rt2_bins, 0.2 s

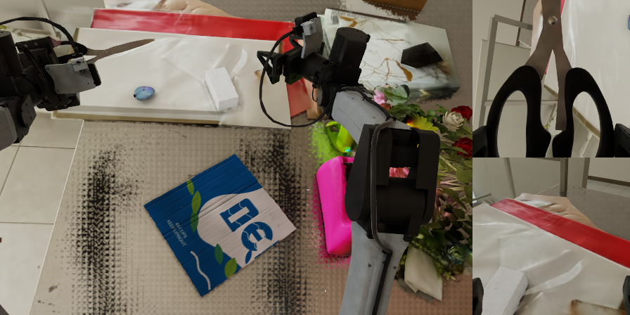R 645 -157 180, 76 61 -21, 63 -78 -1, 98. L 544 284 186, 90 -14 -42, -44 -27 -86, 85. Camera 10 -3 714, 53 -9 -84, -1 -100 9

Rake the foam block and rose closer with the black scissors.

0 128 128 128 128 128 128 0 116 122 126 107 143 141 143
